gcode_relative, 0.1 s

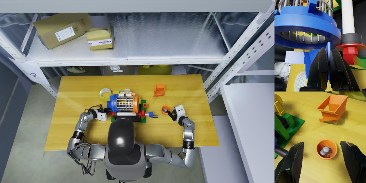R 275 -283 177, 77 40 -51, 44 -90 -3, 49. L 282 123 146, 44 -78 -44, -75 -5 -66, 3. Camera -82 -38 1116, 46 -2 -89, 0 -100 2

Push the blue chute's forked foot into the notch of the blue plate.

T1 G91 G1 X0.0 Y0.0 Z0.0 A0.0 B0.0 C0.0 S50.5
T2 G91 G1 X0.1 Y0.7 Z0.5 A0.0 B0.0 C0.0 S0.0
